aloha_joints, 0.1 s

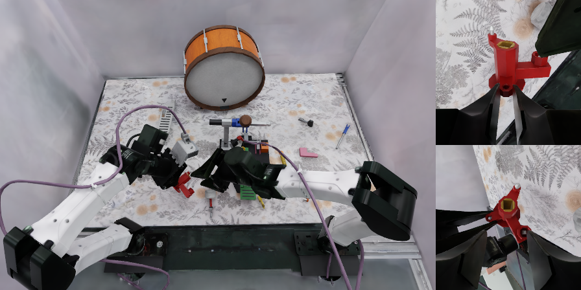R joints 60 88 45 11 -1 86, 182 93 135, 40 75 -53, -20 -49 -85, 49. L joints -28 61 49 -53 16 22, 176 176 130, 23 -43 -87, -82 -57 7, 16. Camera -126 23 853, 51 2 -86, 0 -100 -2
[-0.485, 1.060, 0.852, -0.929, 0.279, 0.389, 0.18, 1.051, 1.530, 0.781, 0.195, -0.026, 1.505, 0.55]

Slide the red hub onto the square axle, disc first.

[-0.485, 1.056, 0.856, -0.888, 0.314, 0.380, 0.00, 1.051, 1.530, 0.781, 0.195, -0.026, 1.505, 0.55]
